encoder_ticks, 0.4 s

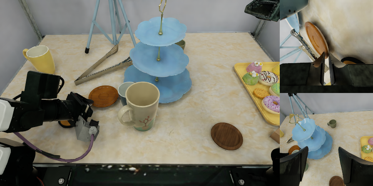R joints 25 32 56 -34 10 17, 226 -226 337, 95 25 -19, 19 -94 -28, 68. L joints -16 60 7 8 23 111, 244 196 23, 51 -57 -65, -44 47 -76, 8. Camera -126 15 477, 68 2 -74, 1 -100 -2
2333,2407,2682,1659,2165,2243,68,1862,2730,2127,2135,2315,3316,8

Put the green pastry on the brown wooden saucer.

2255,2451,2683,1624,2159,2316,66,1876,2606,2271,1881,2330,3332,0
